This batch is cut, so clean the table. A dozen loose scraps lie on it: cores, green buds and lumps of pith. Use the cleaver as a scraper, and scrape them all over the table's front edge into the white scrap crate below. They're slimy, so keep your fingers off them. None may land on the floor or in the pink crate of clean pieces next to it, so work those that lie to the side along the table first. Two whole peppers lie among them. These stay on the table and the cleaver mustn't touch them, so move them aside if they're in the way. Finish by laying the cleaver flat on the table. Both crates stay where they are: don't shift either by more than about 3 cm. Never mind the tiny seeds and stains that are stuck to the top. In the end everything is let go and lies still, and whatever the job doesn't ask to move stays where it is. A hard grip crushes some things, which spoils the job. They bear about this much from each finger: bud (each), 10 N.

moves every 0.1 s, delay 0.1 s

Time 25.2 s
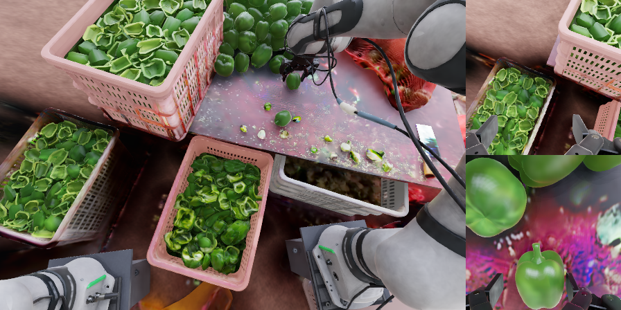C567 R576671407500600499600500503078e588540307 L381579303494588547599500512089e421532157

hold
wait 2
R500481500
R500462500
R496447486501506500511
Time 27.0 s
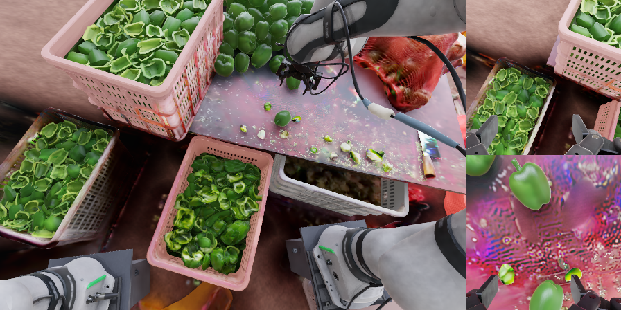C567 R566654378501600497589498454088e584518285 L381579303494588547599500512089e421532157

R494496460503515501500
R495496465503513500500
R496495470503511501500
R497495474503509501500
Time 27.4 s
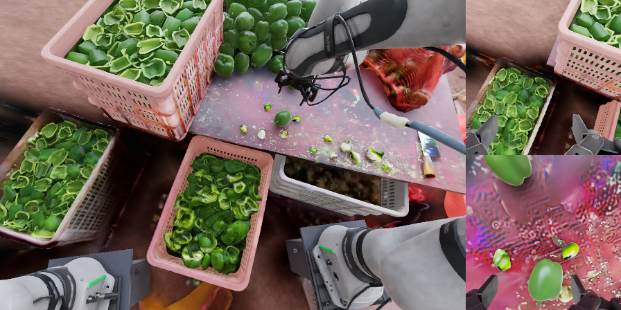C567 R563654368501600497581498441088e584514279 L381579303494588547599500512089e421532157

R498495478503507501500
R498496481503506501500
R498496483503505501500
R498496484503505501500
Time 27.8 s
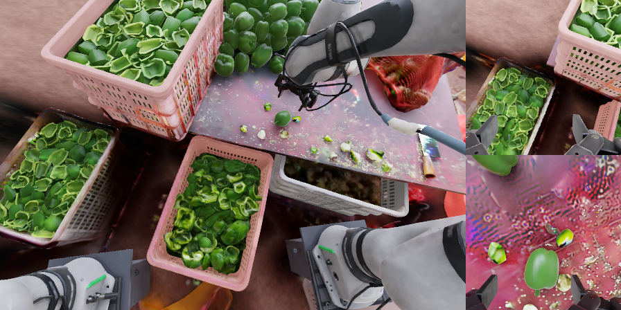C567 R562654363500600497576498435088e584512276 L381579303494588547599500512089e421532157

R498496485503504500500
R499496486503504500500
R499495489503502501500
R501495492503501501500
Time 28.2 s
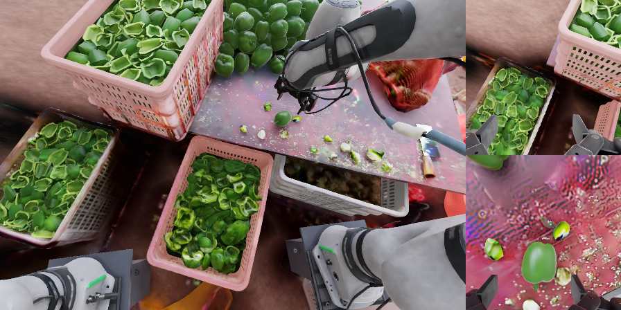C567 R561654360500600497573498432088e584512275 L381579303494588547599500512089e421532157

R502495494
R502496495
R501496495
R500496495
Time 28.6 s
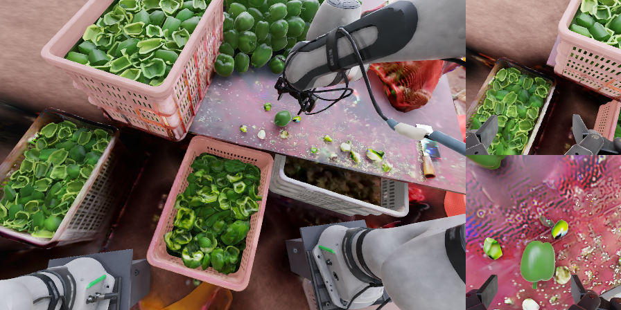C567 R562654360500600497573498431088e585511274 L381579303494588547599500512089e421532157

R500496495
R500496496
R500498497
hold
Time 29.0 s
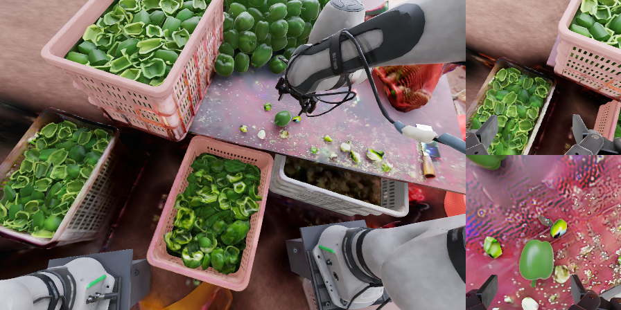C567 R562653358499600499573500431088e585510272 L381579303494588547599500512089e421532157

hold
R499501501
R499501502
R500501502
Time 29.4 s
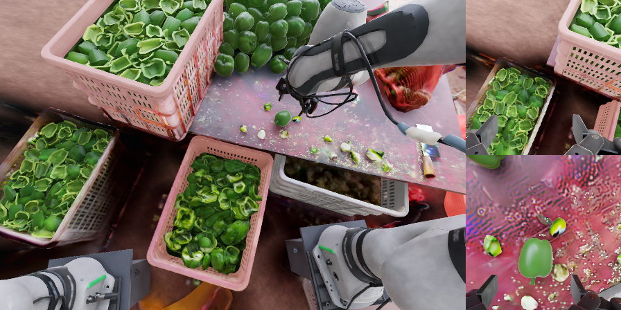C567 R562653358499600500573500431088e586510271 L381579303494588547599500512089e421532157

R500501502
R501501502
R501501502
R501501502
R501501502
R501501502
R500501502
R500501502
R500501502
R500501502
R500501502
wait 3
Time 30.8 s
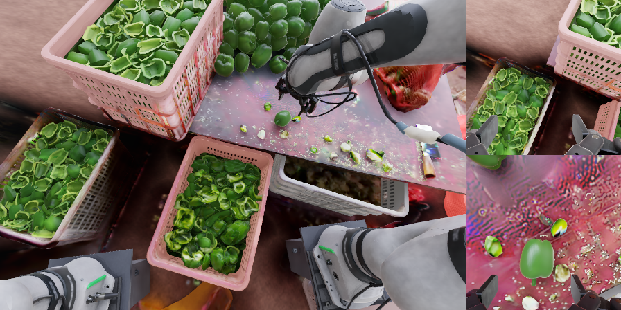C567 R562653358499600500573500431088e586510272 L381579303494588547599500512089e421532157

hold
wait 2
R500514499
R499526499
R499529500
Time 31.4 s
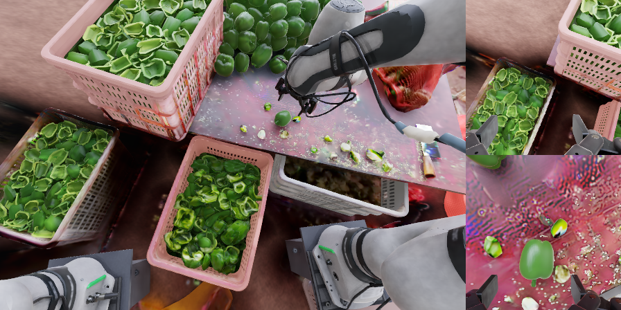C567 R562654358500600499573500431088e585511273 L381579303494588547599500512089e421532157

R498531500
R498529501
R498524502
R498519503
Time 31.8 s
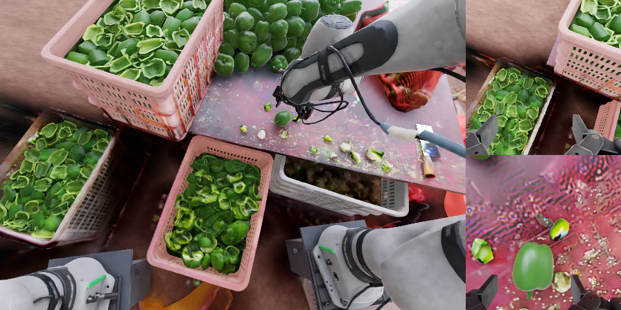C567 R562663358501600499573499432088e583514278 L381579303494588547599500512089e421532157

R497515503
R497512503
R497511503
R497510503
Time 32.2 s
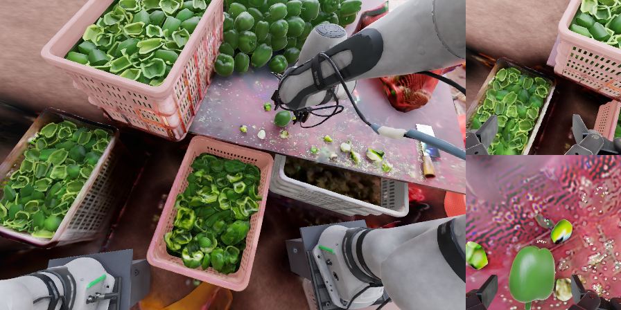C567 R562668358501600499573498432088e582516282 L381579303494588547599500512089e421532157

R497509502
R497508502
R498508502
R498506502501501502460
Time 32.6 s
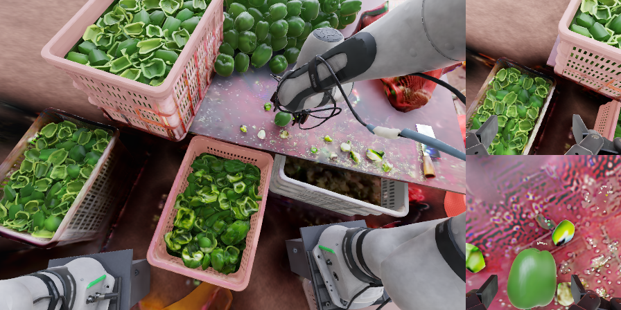C567 R562670358501600499573498432088e581517283 L381579303494588547599500512089e421532157

R498504502501501501460
R498502502501501501460
R497501502501501502460
R497500501501501502460
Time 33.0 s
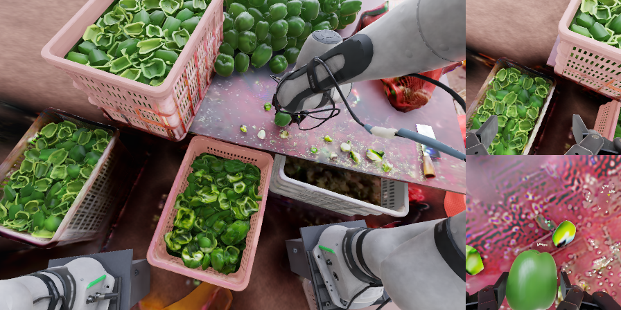C567 R562671358501600499573498432061e581518284 L381579303494588547599500512089e421532157

R498500500501501502460
R498501500501500501460
R498501500501499501460
R498501500
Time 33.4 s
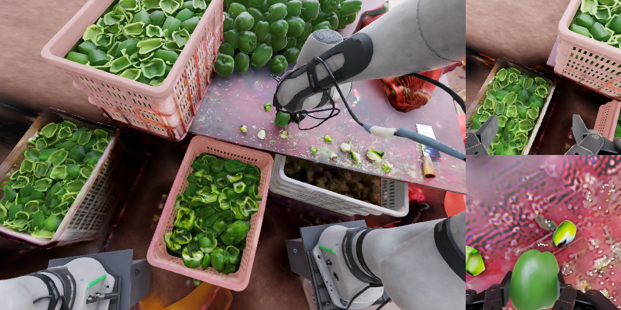C567 R562671358500600499572499431055e581518284 L381579303494588547599500512089e421532157

hold
hold
hold
hold
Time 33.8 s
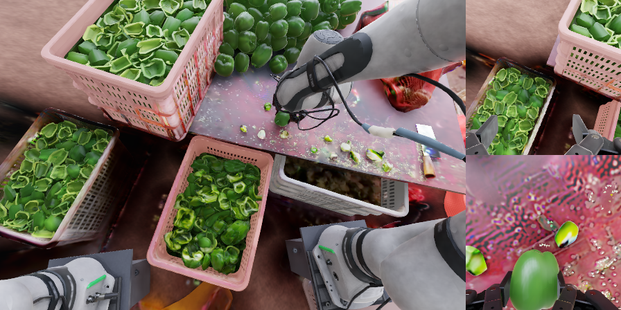C567 R561671359500600500573500431055e581518284 L381579303494588547599500512089e421532157

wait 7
R499482498
R499463498
R505442503
R512424506499499499490
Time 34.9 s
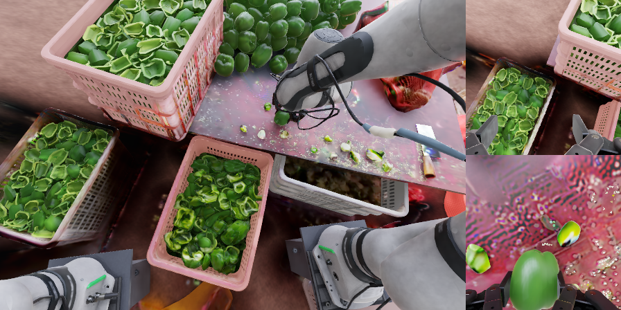C567 R560669360499600500573501432055e581517283 L381579303494588547599500512089e421532157

R525430514499497499490
R535443520499495499490
R542460523498494498490
R535477517497496497490
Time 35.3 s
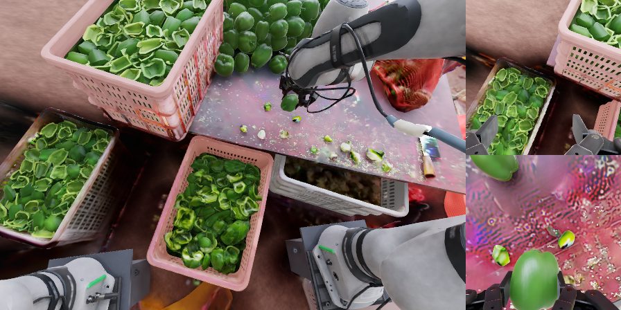C567 R564652365498600502575503434055e586511275 L381579303494588547599500512089e421532157

R535487520497496497490
R535492523497495497490
R539494529497494497490
R534496525497495498490
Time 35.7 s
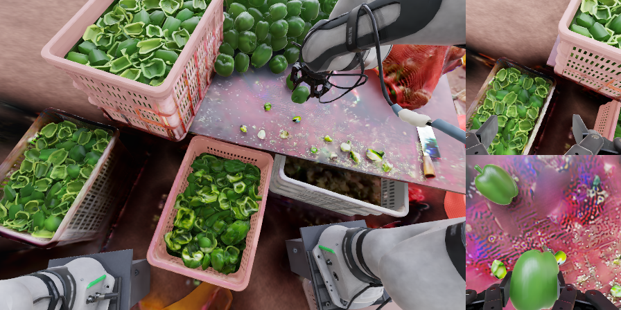C567 R573648371498600502578503437055e588512276 L381579303494588547599500512089e421532157

R535496527497495498490
R535496528497495498490
R538495532497494498490
R531495526497496499490
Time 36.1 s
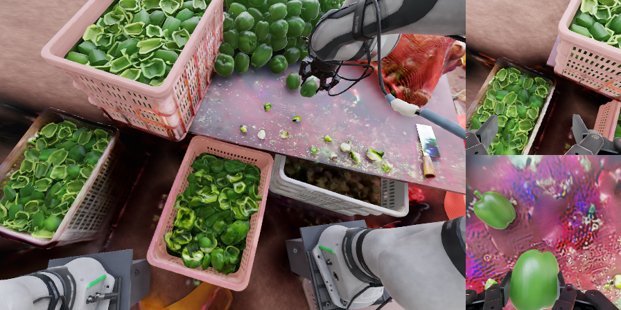C567 R583648379499600502581502442055e589514280 L381579303494588547599500512089e421532157

R533495527497496499490
R534495528497495499490
R537495532497494499490
R531495525497496499490
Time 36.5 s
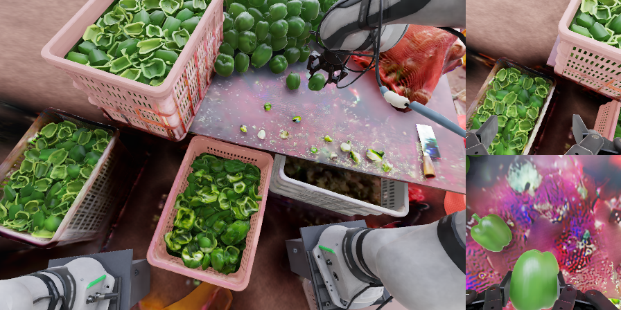C567 R591648387500600502585501447055e591517286 L381579303494588547599500512089e421532157

R532499526497496500490
R533503527497496500490
R536505531497495500490
R534516529497496499490
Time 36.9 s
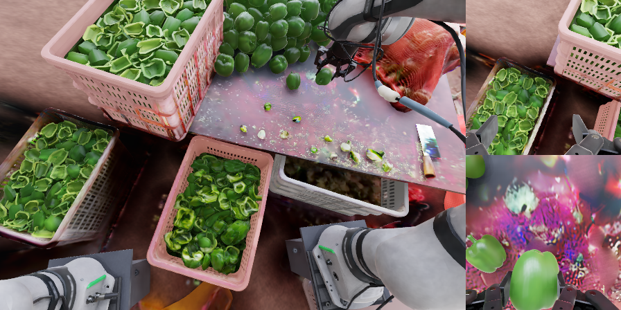C567 R600649395499600502587501451055e593522292 L381579303494588547599500512089e421532157

R530526526497496499490
R520524518497497499490
R512526512497498500490
R507524509
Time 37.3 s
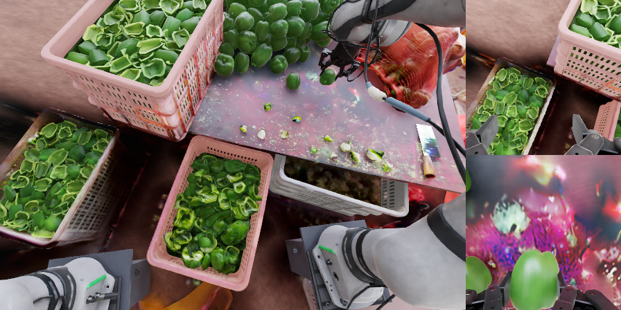C567 R608657401500600500589500454055e595528299 L381579303494588547599500512089e421532157

R505521508
R505517507
R505513506
R505510505
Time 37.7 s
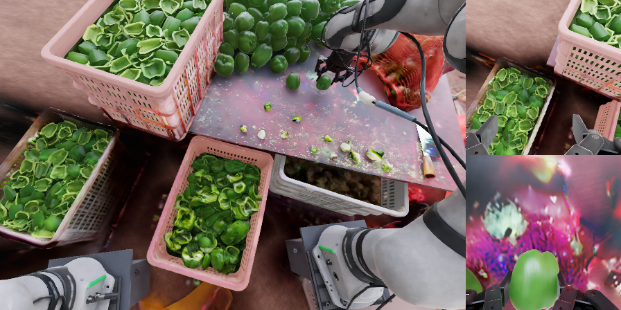C567 R608665401500600499589500455055e595533303 L381579303494588547599500512089e421532157

R505507505
R505505504
R505504504
R505503504
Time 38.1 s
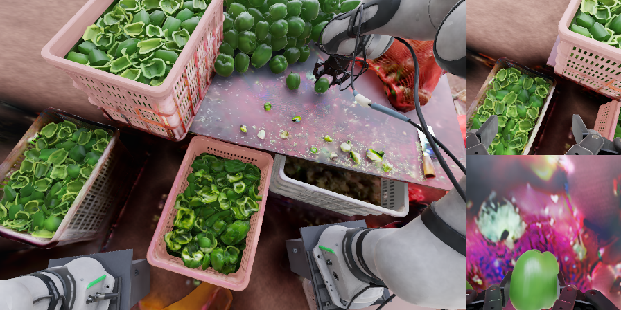C567 R608670402500600499589500455055e595535305 L381579303494588547599500512089e421532157

R505503504
R505501504
R505500504500501500526
R505500504500501500526
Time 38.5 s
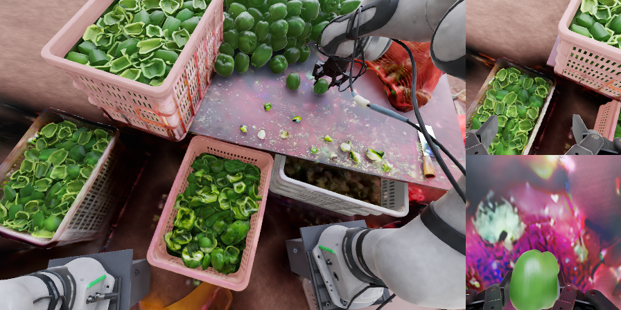C567 R608671402500600499589500455055e595536306 L381579303494588547599500512089e421532157

R505500504500501500526
R504499503500501500519
R504498503500501500510
R504498502
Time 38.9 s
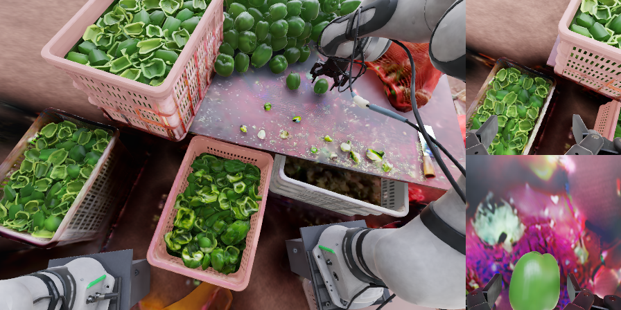C567 R609671402500600500589500455081e595537306 L381579303494588547599500512089e421532157

R503498501
hold
hold
hold
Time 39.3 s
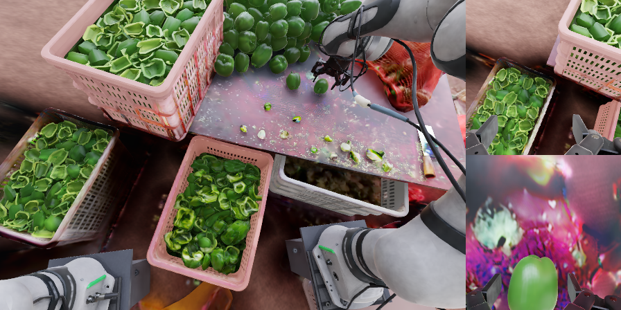C567 R609671403500600500589500454081e596537306 L381579303494588547599500512089e421532157

hold
hold
hold
hold
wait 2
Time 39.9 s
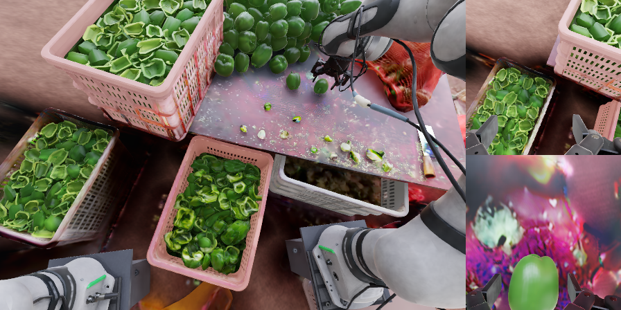C567 R609671403499600500589500454081e596537306 L381579303494588547599500512089e421532157

hold
hold
R501482500
R501464500
R509448491499499499500
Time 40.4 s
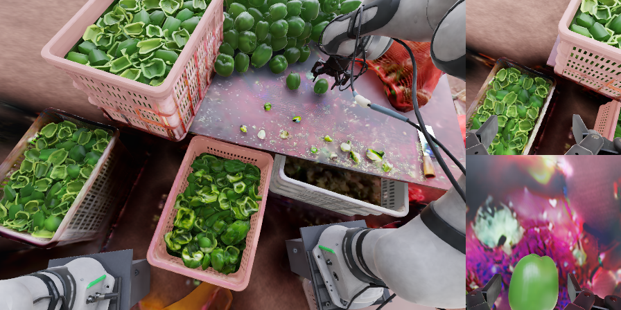C567 R609670403500600499589500455081e596536305 L381579303494588547599500512089e421532157

R518436480498498498500
R527446469497498497465
R532461460497497497465
R533477453497496497469
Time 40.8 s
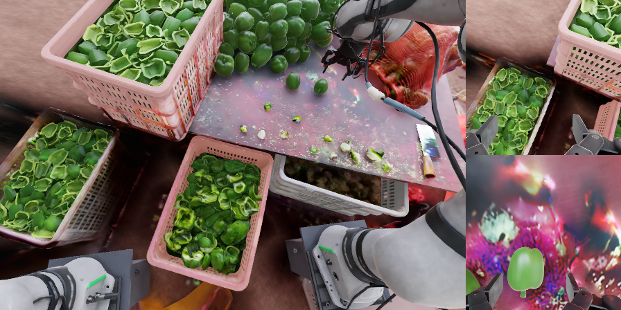C567 R615655401503600497589497455074e597530300 L381579303494588547599500512089e421532157

R522490461497496498478
R521495461497495498488
R523496461497495498500
R528495458497494497500
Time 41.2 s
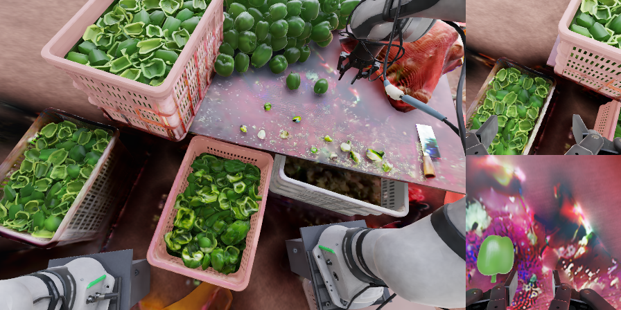C567 R624652392506600494590492457046e599525295 L381579303494588547599500512089e421532157

R521494465499495498500
R522494465499495499500
R523495464499495498500
R528496461499494498500
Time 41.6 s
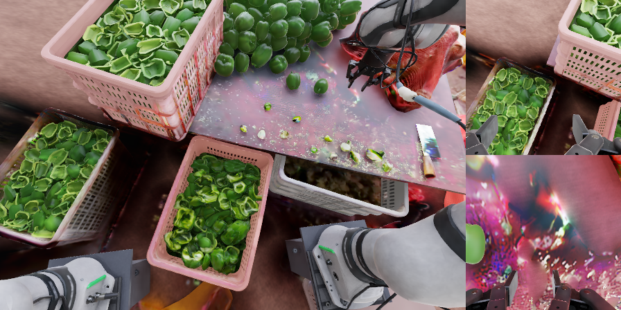C567 R632652383510599490591487460046e600522292 L381579303494588547599500512089e421532157

R521496469500495498500
R522496469501495498500
R523496467501494498500
R527497463500494498500
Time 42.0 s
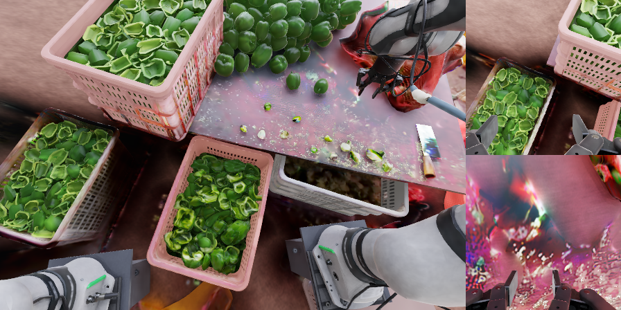C567 R641652375514598487591482463046e602520289 L381579303494588547599500512089e421532157

R520497470501495499500
R521497470501495499500
R522497469501494498500
R526497465500494497500
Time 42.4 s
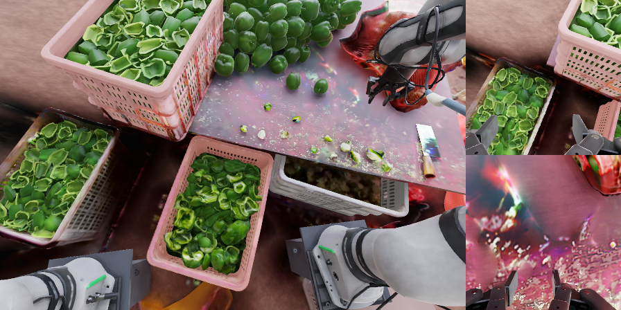C567 R649652367517597484592478466046e603518286 L381579303494588547599500512089e421532157

R519497472501495499500
R520497471501494499500
R522497470501494498500
R526497465501493498500
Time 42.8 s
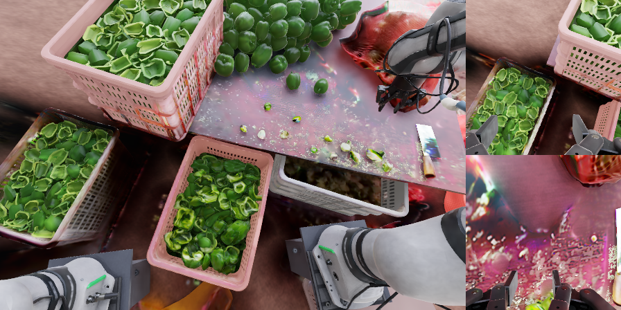C567 R658652358521596482592474470046e605516283 L381579303494588547599500512089e421532157

R518497472502494499500
R518497471502494499500
R520497470501494499500
R524497467501494498500
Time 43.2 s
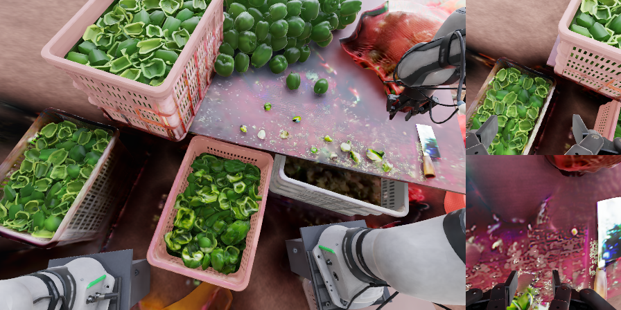C567 R666652350526595480592470473046e606515281 L381579303494588547599500512089e421532157

R517498474502495499500
R518498473502494499500
R520498471501494499500
R524498467501493498500
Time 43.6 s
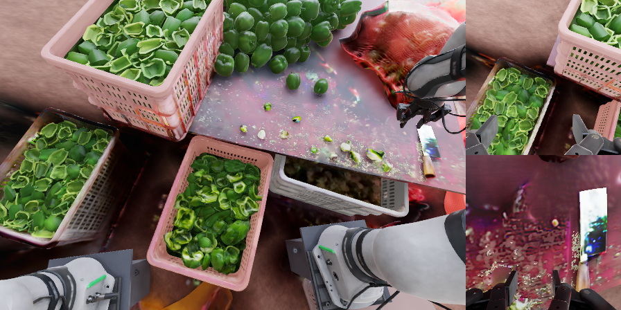C567 R675652342530593479591466477046e608514278 L381579303494588547599500512089e421532157

R517498475502494500500
R517499474502494500500
R518499473501494499500
R523500469501493498500
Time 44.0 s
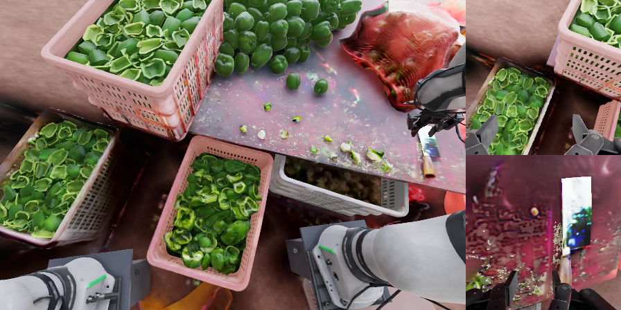C567 R683652334534591477590462481046e610513276 L381579303494588547599500512089e421532157

R515500476502494500500
R515505475502495500500
R514508477502494500500
R515510477502494499500
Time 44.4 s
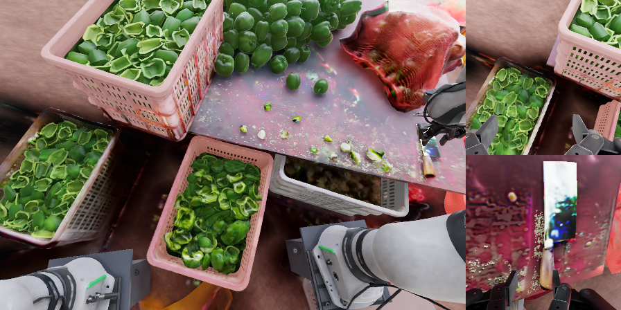C567 R691653326538590477590458485046e612513275 L381579303494588547599500512089e421532157

R515511479502495499500
R508510486502496500500
R504513492502497501500
R500516497502497501500
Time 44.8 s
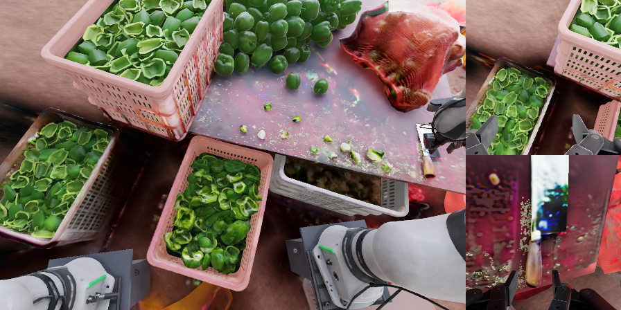C567 R697655319540589477589456488046e613513275 L381579303494588547599500512089e421532157

R499517498502497501500
R500517498503498501500
R500515498503498500500
R501514498503499500500
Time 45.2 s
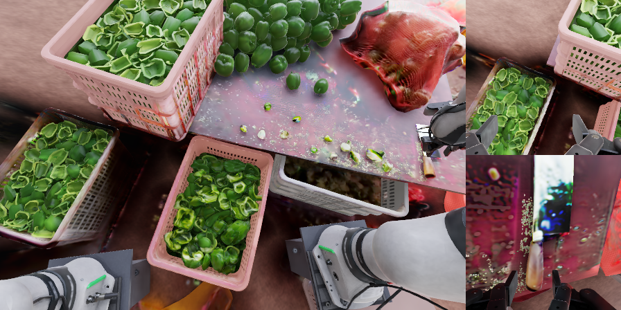C567 R697659318540589477589456490046e614515278 L381579303494588547599500512089e421532157

R500512499503499500500
R500512499503499501500
R500510500503499501500
R500507501503499501500
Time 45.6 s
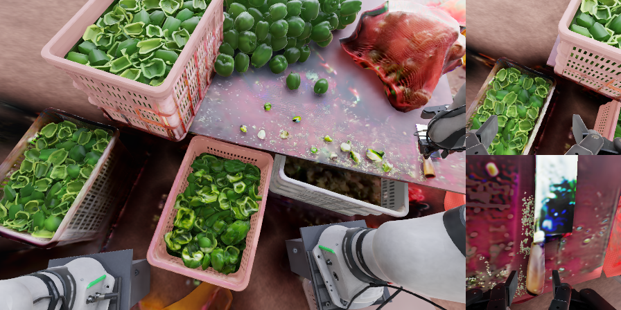C567 R698662317541588477589456490046e615516280 L381579303494588547599500512089e421532157

R499504502503499501500
R499502503503499500500
R499502503503499500500
R499501503503499500500
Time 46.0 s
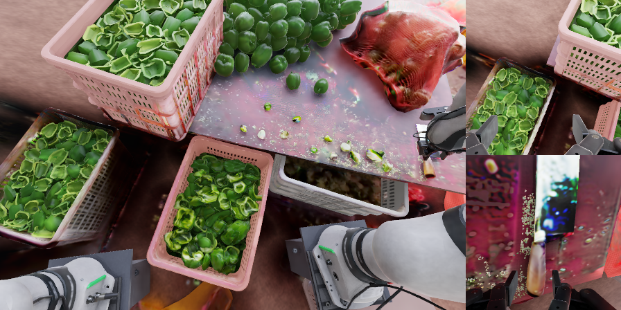C567 R698663317541588477589456490046e615517281 L381579303494588547599500512089e421532157

R499502502
R498501500
R497501499
R497501499
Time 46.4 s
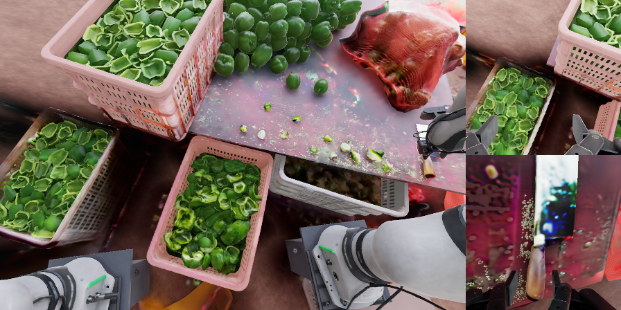C567 R699663318541589479589456490046e615517281 L381579303494588547599500512089e421532157

R498500499
hold
hold
hold
hold
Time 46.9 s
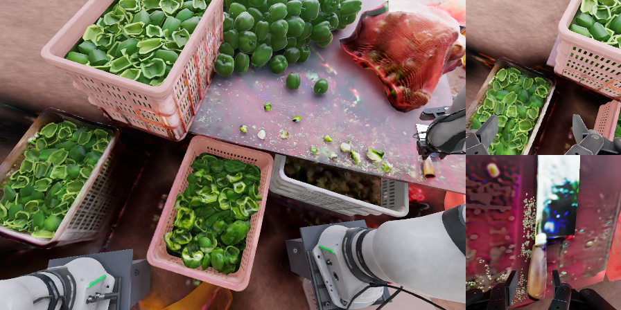C567 R698663317541589479589456490046e615517281 L381579303494588547599500512089e421532157

R501501499
R503504499500501500500
R503505498
R505508498
R506510498500502501500
R507510498
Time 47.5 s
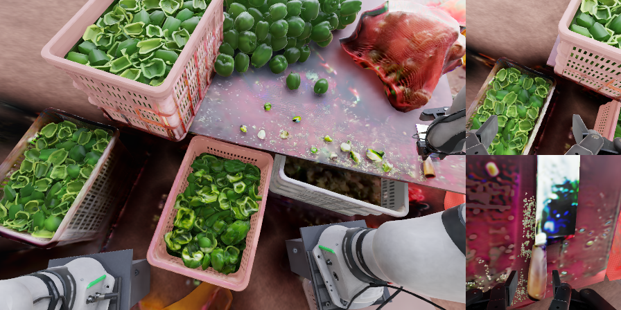C567 R698664317541589479589456489046e615517282 L381579303494588547599500512089e421532157

R508510499
R508511501
R508510502
R508511503
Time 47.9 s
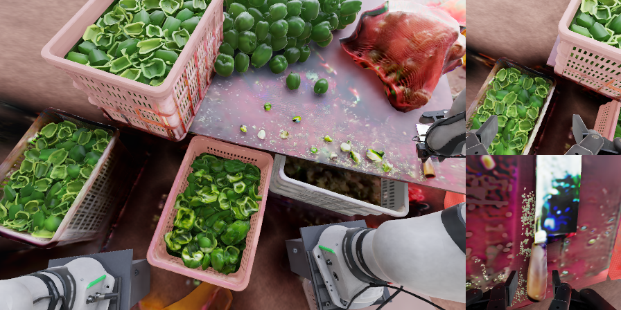C567 R699666315540589479589457489046e616518283 L381579303494588547599500512089e421532157

R509512503
R509512503
R509512503
R509513503
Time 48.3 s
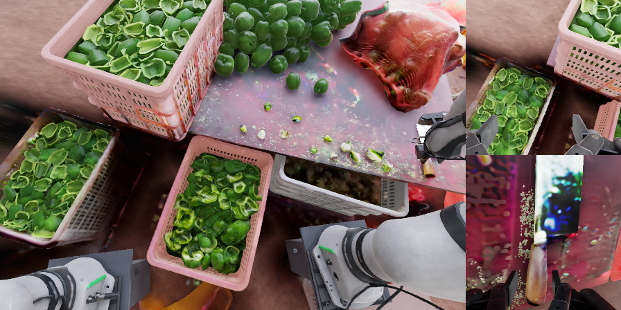C567 R700668315540589479589457489046e617520285 L381579303494588547599500512089e421532157

R508512504
R508512504
R507511504
R507511504
